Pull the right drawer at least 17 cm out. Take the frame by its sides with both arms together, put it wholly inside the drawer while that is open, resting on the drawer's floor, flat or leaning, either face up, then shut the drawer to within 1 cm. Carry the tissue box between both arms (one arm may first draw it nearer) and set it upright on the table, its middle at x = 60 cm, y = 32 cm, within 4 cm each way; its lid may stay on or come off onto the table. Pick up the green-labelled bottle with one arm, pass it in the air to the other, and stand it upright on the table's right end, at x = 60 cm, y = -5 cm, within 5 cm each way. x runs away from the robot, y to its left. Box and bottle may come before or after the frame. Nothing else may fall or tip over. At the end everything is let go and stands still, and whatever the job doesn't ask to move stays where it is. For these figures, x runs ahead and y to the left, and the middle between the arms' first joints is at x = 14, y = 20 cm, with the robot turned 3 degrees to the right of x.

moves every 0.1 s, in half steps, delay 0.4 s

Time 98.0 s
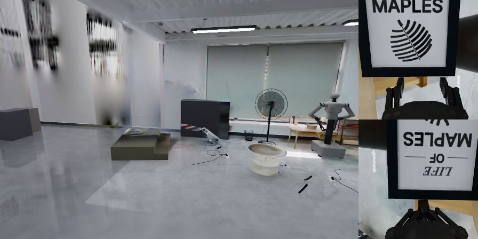C512 R999790999460579454514555582000e999693999 L999790999519580443480446418063e999699999

R469488495497500509500 L521486482495504493500
R469488495497500509500e503492518 L521486480495502493500
R469490495497500509500e506490521 L523486480495502493500
R474490501499498508500 L526484485495502493500
R474490503501498508500 L526484487497502492500e506496511
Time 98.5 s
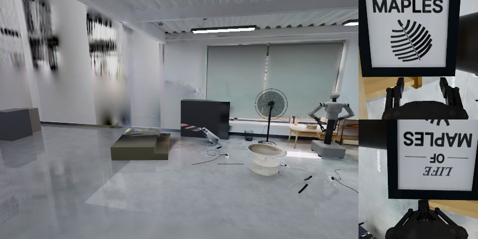C512 R999791999459578452514558580000e999691999 L999790999518578440480443421063e999698999

R474490504501498508500 L527486489497502492500e506498509
R473488507501498508500 L525484492497502492500
R473488507501500508500 L525484490497502492500
R473490507501500508500 L525486490499502492500
R473490507501500508500 L525486490497502492500
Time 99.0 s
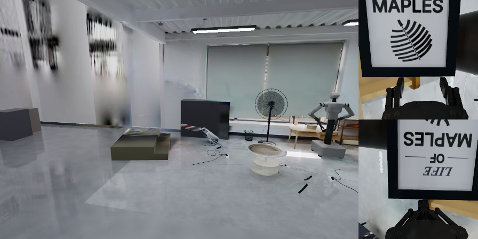C512 R999791999459577450514559580000e999690999 L999790999518577438480442421063e999698999

R473490507501500508500 L525484490497500492500
R473490507501500508500 L525484490497500492500
R473490507501500508500 L525486490497502494500
R473490507501500508500 L525486490497502494500
R473490507501500508500 L525486490497502492500
R473490507501498508500 L525486490499502492500
R473490507501498508500 L525486490497502492500
R473490507503500508500 L525484490497502492500
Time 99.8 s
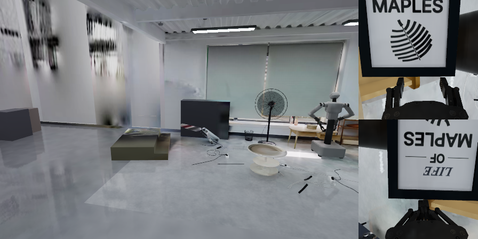C512 R999791999459576450514559579000e999690999 L999790999518577438480442421063e999697999

R473490507503500508500 L525484490497500494500
R472488505501500508500 L527484489497500494500
R472488505501498506500 L527486489497502492500
R472488505501498506500 L527486489499502492500
R472490505501498508500 L527486489499502492500
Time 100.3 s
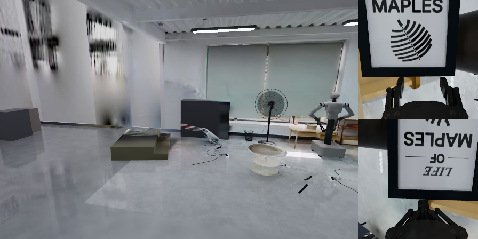C512 R999791999459577451514559580000e999690999 L999790999517577438480442421063e999697999

R472490505501498508500 L525486490497502492500
R472488505501500508500 L525484490497502492500
R472508503501500508500 L524504488497500492500
R472528503501500508500 L524524486497500494500
R472538501501498508500 L526532485
